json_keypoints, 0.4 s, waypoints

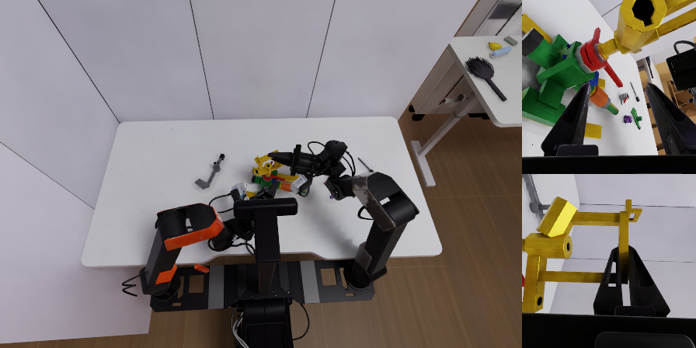R 316 -41 208, 25 97 0, 1 0 100, 9. L 266 -38 105, 86 -48 -18, -11 -51 85, 59. Camera -144 24 921, 49 -3 -87, -5 -100 1
{"right": {"points": [286.4, -156.8, 207.6, 316.3, -40.6, 193.0, 316.5, -40.6, 222.1]}, "left": {"points": [162.9, 19.5, 125.5, 262.0, -57.7, 138.0, 270.5, -17.6, 71.0]}}

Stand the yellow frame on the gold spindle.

{"right": {"points": [286.1, -157.3, 200.3, 316.7, -41.3, 190.0, 316.9, -41.3, 210.0]}, "left": {"points": [162.8, 19.5, 125.2, 261.9, -58.1, 138.6, 270.6, -17.4, 70.2]}}
